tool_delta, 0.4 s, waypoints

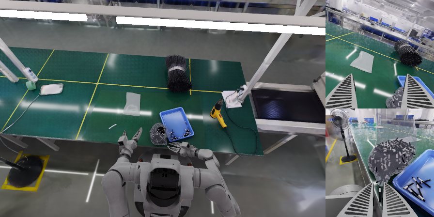R 75 1343 509, -79 47 39, 45 1 89, 21. L -204 1144 551, 8 36 93, 94 -33 4, 119. Camera 1374, 1 84 55, 100 -1 0

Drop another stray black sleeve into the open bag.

R487503514499500499501
